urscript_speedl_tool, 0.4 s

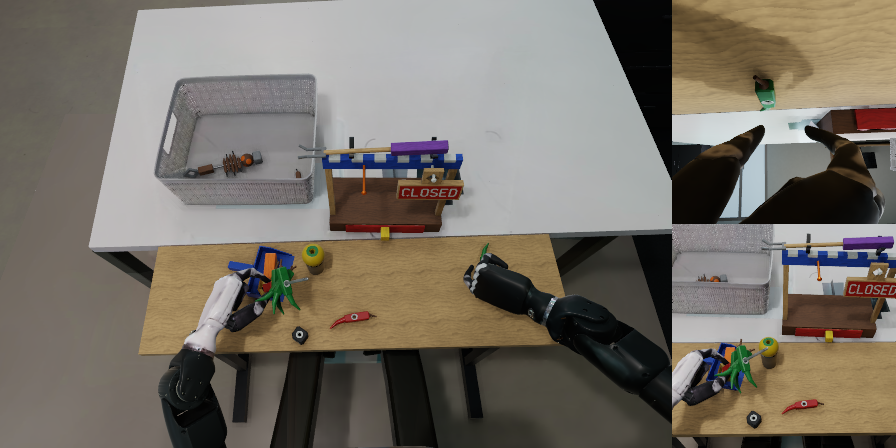R 257 817 309, 1 64 77, -100 -4 4, 33, tips 2 88 168, 2 139 186, -10 96 122, -27 101 119, -48 106 117. L -158 767 260, 79 49 36, -21 -33 92, 15, tips -4 107 162, -3 144 171, 7 109 114, 24 112 115, 42 111 114. Camera 862, -4 89 45, 100 4 0

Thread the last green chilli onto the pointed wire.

speedl(in_tool([0.015, -0.026, 0.021, 0.03, 0.02, -0.02]), a=5) # right
rq_move(147) # right
set_thumb([0.000, 0.000, 0.000]) # right
set_index([0.000, 0.000, 0.000]) # right
set_middle([0.000, 0.000, 0.000]) # right
set_ring([0.000, 0.000, 0.000]) # right
set_little([0.000, 0.000, 0.000]) # right
speedl(in_tool([0.000, 0.000, 0.000, 0.00, 0.00, 0.00]), a=5) # left
rq_move(255) # left
set_thumb([0.000, 0.000, 0.000]) # left
set_index([0.000, 0.000, 0.000]) # left
set_middle([0.000, 0.000, 0.000]) # left
set_ring([0.000, 0.000, 0.000]) # left
set_little([0.000, 0.000, 0.000]) # left
